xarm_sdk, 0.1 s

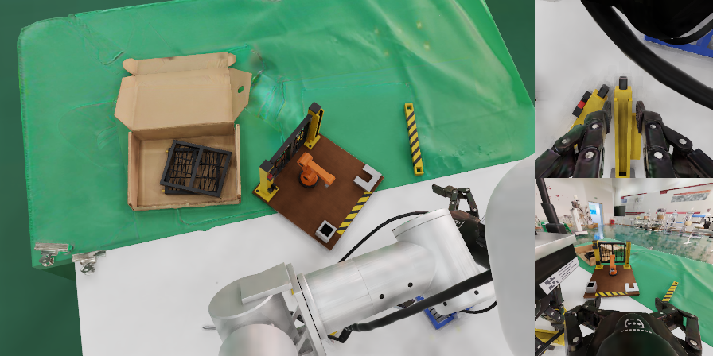R 354 -133 96, 66 50 -57, 61 -79 1, 119. L 207 -43 42, -1 2 -100, -82 -57 0, 27. Camera 148 184 988, 33 -5 -94, -15 -99 0
right.set_servo_cartesian([353.5, -132.6, 96.0, 178.8, -55.6, 38.8])
right.set_gripper_position(850)
left.set_servo_cartesian([206.6, -42.7, 42.0, -180.0, 1.2, -55.1])
left.set_gripper_position(194)

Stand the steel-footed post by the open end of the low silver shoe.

right.set_servo_cartesian([349.5, -131.7, 92.2, 179.2, -55.3, 38.8])
left.set_servo_cartesian([206.5, -42.7, 41.8, -179.9, 1.3, -55.1])
left.set_gripper_position(191)
